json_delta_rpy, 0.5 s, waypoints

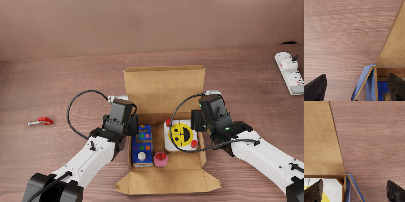R 386 -131 110, 65 1 -76, -1 -100 -3, 66. L 388 152 94, 62 0 -78, -1 -100 0, 68. Camera 10 55 898, 49 -1 -87, -4 -100 -1

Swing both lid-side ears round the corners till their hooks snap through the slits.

{"right": {"position": {"x": 0.0, "y": 0.0, "z": -0.2}, "grip": 0.70}, "left": {"position": {"x": -0.3, "y": 0.1, "z": -0.9}, "rotation": {"roll": 0.1, "pitch": 0.5, "yaw": -0.4}}}
